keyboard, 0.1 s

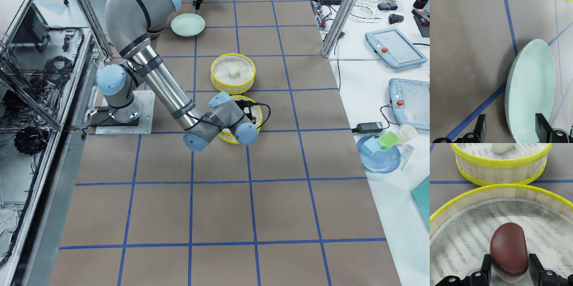R 95 956 662, -2 70 71, 100 1 2, 45. L -119 952 1459, -25 63 -74, -21 -78 -59, 55. Camera 1009, -1 87 48, 100 1 0

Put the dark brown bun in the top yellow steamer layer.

R> r7 s2 z9
